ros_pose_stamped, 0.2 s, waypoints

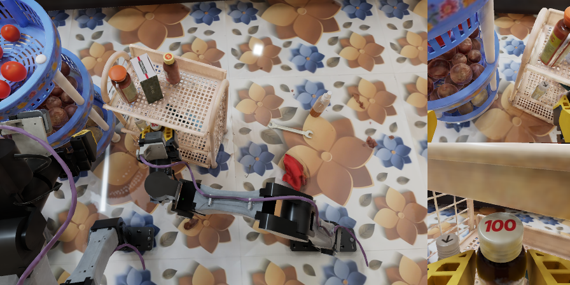R 269 170 255, 99 10 3, 10 -99 8, 36. L 179 333 424, 83 10 -56, 13 -99 2, 93. Camera -26 23 987, 33 0 -94, 0 -100 0
right_pose: {position: {x: 0.2688, y: 0.1699, z: 0.2550}, orientation: {x: -0.694, y: -0.063, z: -0.717, w: 0.008}}
right_gripper: {position: 0.0364}
left_pose: {position: {x: 0.1789, y: 0.3331, z: 0.4242}, orientation: {x: -0.880, y: -0.063, z: -0.471, w: 0.022}}
left_gripper: {position: 0.0929}

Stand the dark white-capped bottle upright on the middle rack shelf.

right_pose: {position: {x: 0.2710, y: 0.1670, z: 0.2356}, orientation: {x: -0.695, y: -0.068, z: -0.716, w: 0.008}}
right_gripper: {position: 0.0312}
left_pose: {position: {x: 0.1790, y: 0.3330, z: 0.4247}, orientation: {x: -0.880, y: -0.060, z: -0.471, w: 0.017}}
left_gripper: {position: 0.0930}
